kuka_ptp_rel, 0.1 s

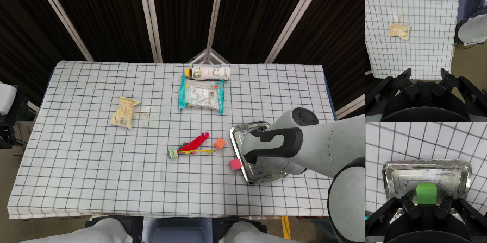R joints -14 5 -1 -164 0 168 17, 343 -340 34, 0 0 -100, -97 -23 0, 76. L joints 10 -34 17 -148 11 114 65, 318 430 303, -1 -1 -100, -100 0 1, 85. Camera 124 -23 846, 38 1 -92, 2 -100 0

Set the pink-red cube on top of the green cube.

R: PTP_REL {A1 -0.03, A2 -0.52, A3 -0.01, A4 -0.07, A5 -0.03, A6 -0.46, A7 0.02}
R: GRIP(82.1)
